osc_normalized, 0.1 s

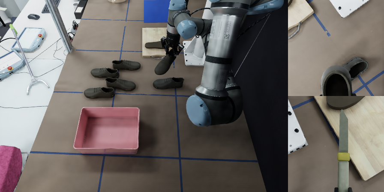R 158 -269 102, 12 23 -97, 88 -47 0, 18. L 260 269 234, 0 -1 -100, -81 58 0, 45. Camera 382 1123 1031, 2 -57 -82, -100 -3 -1

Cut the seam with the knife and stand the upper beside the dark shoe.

[0.000, 0.000, 0.000, 0.000, 0.000, 0.000, 0.99, -0.007, 0.021, -0.045, 0.003, 0.001, -0.067, 0.89]
